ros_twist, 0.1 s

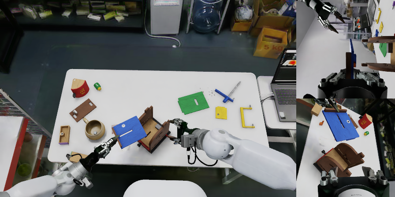R 437 -73 303, 45 51 -74, 85 2 53, 62. L 409 158 251, 69 -72 6, 2 -6 -100, 18. Camera 48 -13 1338, 46 3 -89, 3 -100 -2

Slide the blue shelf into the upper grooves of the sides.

right_twist: {linear: {x: -0.023, y: -0.003, z: -0.110}, angular: {x: 0.13, y: -0.47, z: -0.12}}
right_gripper: {position: 0.063}
left_twist: {linear: {x: -0.078, y: 0.061, z: -0.085}, angular: {x: 0.01, y: -0.01, z: 0.28}}
left_gripper: {position: 0.000}
